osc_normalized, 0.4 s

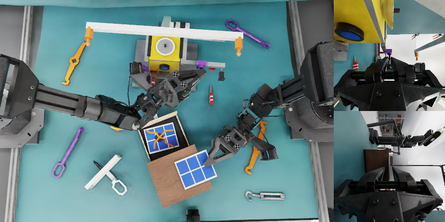R -155 -116 87, -70 71 -1, -1 1 100, 24. L 70 -91 160, 57 -82 0, -1 -1 100, 8. Camera -150 0 778, 20 -1 -98, -2 -100 0

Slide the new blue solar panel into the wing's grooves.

[0.003, -0.002, 0.000, 0.000, 0.000, 0.000, 0.24, 0.004, 0.000, 0.001, 0.000, 0.000, 0.005, 1.00]
